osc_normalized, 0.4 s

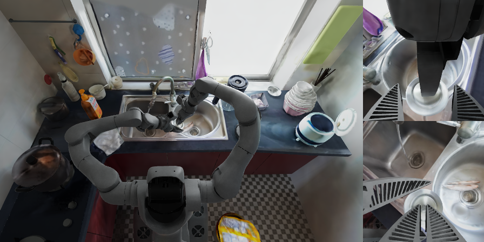R 504 -57 303, 7 30 -95, 58 -79 -21, 10. L 503 -52 297, 46 -50 -73, -86 -46 -23, 104. Camera -195 -36 1329, 57 -3 -82, -2 -100 2

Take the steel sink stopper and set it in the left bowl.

[-0.002, 0.001, 0.001, 0.001, 0.002, -0.001, 0.95, 0.009, -0.012, -0.020, 0.000, 0.000, 0.000, -0.73]
